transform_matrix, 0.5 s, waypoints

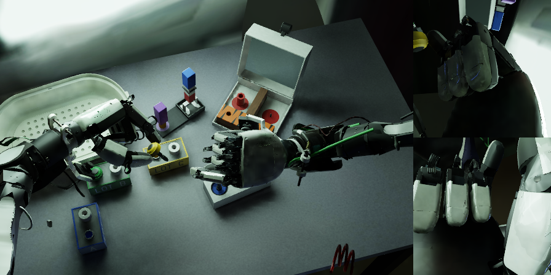R 356 34 192, -8 77 -63, 16 -61 -77, 22, tips 42 97 67, 45 50 72, 24 75 5, 38 73 -10, 51 70 -25. L 452 102 152, -60 -80 -3, 80 -60 -5, 27, tips 35 -94 74, 37 -42 77, 22 -73 12, 37 -72 -1, 51 -71 -14. Camera -18 164 1008, 46 -17 -87, -35 -94 0
right matrix: 0.983 0.161 -0.083 0.356 0.166 -0.613 0.773 0.034 0.073 -0.774 -0.629 0.192; gripper: 0.022; thumb: 0.042 0.097 0.067; index: 0.045 0.050 0.072; middle: 0.024 0.075 0.005; ring: 0.038 0.073 -0.010; little: 0.051 0.070 -0.025
left matrix: -0.019 0.797 -0.603 0.452 0.054 -0.601 -0.797 0.102 -0.998 -0.047 -0.031 0.152; gripper: 0.027; thumb: 0.035 -0.094 0.074; index: 0.037 -0.042 0.077; middle: 0.022 -0.073 0.012; ring: 0.037 -0.072 -0.001; little: 0.051 -0.071 -0.014

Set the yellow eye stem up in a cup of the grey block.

right matrix: 0.946 0.323 0.006 0.355 0.148 -0.448 0.882 0.061 0.287 -0.834 -0.472 0.215; gripper: 0.029; thumb: 0.042 0.097 0.068; index: 0.045 0.049 0.072
left matrix: -0.276 0.824 -0.494 0.428 -0.226 -0.555 -0.800 0.110 -0.934 -0.109 0.340 0.170; gripper: 0.009
